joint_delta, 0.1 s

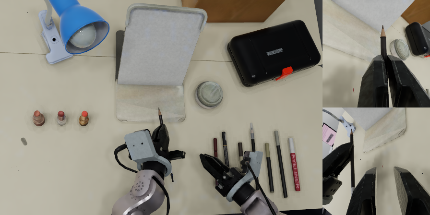R joints -5 -4 -27 -30 72 75 -12, 276 -91 76, 73 55 -40, 12 -68 -73, 21. L joints -19 4 -21 -18 -62 25 42, 337 12 85, 88 -28 -40, 7 -74 67, 6. Camera 142 206 874, 29 -23 -93, -2 -97 23

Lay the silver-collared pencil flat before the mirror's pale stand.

R571464597350411475371502 L475579504453465632623494
